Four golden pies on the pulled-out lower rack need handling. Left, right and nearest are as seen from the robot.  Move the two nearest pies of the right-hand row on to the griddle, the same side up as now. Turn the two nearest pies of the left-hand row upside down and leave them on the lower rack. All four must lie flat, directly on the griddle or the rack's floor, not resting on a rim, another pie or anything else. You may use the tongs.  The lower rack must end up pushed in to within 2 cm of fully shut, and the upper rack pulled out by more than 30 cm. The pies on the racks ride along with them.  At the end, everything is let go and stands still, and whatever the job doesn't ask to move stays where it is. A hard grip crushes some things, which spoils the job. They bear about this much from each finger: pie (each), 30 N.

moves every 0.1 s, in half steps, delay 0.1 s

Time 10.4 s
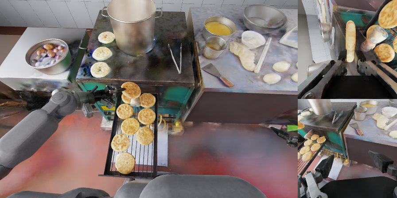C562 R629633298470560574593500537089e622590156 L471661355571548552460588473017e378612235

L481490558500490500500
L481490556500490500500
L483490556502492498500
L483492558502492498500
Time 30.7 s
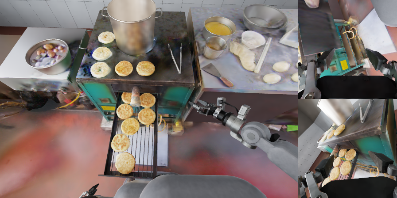C562 R550674340434537565571559538089e657619225 L429740236555552566467586460076e394611174

R295610424455492521500e471590650
R301610392450488514500e456590640
R316602370449486508500e441586630
R330590348451484502500e430582619
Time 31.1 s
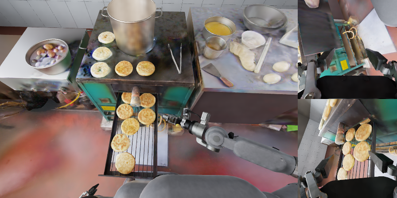C562 R513695323427549548563576518089e650635252 L429740236555552566467586460076e394611174

R352580332454482497500e424576604
R375568325458480495500e419570589
R399554329463480492500e421560575
R422544338467480490500e424552564
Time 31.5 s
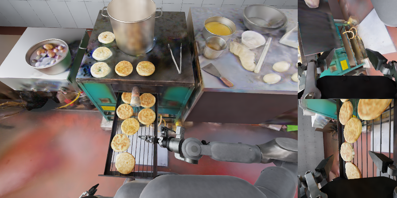C562 R489710291426564523566575502089e636649271 L429740236555552566467586460076e394611174

R442528356473482491500e432542551
R461522381479484492500e444534536
R474512410485488494500e457524525
R486508446491492495500e474514515
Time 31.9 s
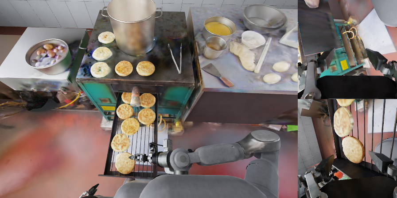C562 R481714269429570507570572498089e626655279 L429740236555552566467586460076e394611174

R495502477e489506507
R499500494
hold
hold
